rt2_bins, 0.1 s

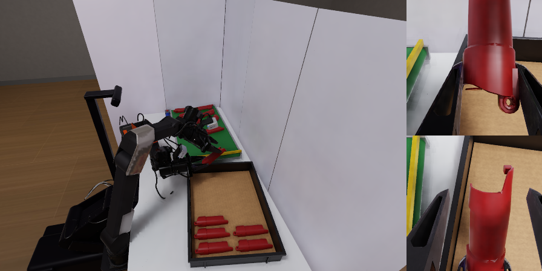R 431 -113 204, 81 -1 -59, -1 -100 0, 57. L 378 -114 131, 100 -2 6, -2 -100 1, 40. Camera 220 -787 781, 17 79 -59, 98 -22 0

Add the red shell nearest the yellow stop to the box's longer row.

0 129 128 125 128 128 128 95 128 128 128 128 128 128 255
